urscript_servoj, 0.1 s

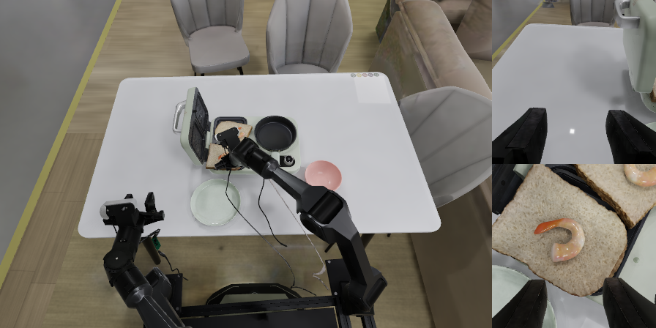R joints 47 126 -114 -11 56 23, 408 76 123, 40 20 -89, 46 -89 0, 40. L joints 48 33 -17 -71 40 82, 226 334 218, 92 9 -37, 10 -100 -2, 43. Camera -84 15 957, 50 2 -87, 1 -100 -2
servoj([0.8258, 2.2039, -1.9940, -0.1961, 0.9740, 0.3944]) # right
rq_move(134) # right
servoj([0.8337, 0.5717, -0.2924, -1.2309, 0.7039, 1.4226]) # left
rq_move(122) # left

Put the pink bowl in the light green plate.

servoj([0.8248, 2.1763, -1.9850, -0.1979, 0.9158, 0.4047]) # right
rq_move(132) # right
rq_move(125) # left
